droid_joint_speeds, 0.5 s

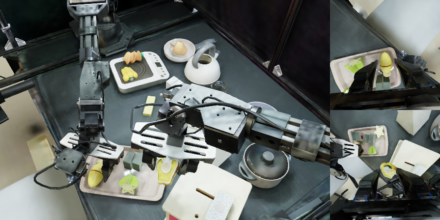R joints 27 -19 29 -1 71 69, -135 -218 181, -6 13 -99, 76 -64 -13, 46. L joints -23 44 -27 -10 55 29, -262 -68 26, -26 -22 -94, -66 75 0, 51. Camera -290 -471 723, 33 55 -77, 86 -51 0

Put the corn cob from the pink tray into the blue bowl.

[0.00, 0.00, 0.00, 0.00, 0.00, 0.00, 0.63, 0.00, 0.00, -0.01, 0.00, 0.01, 0.00, 0.14]
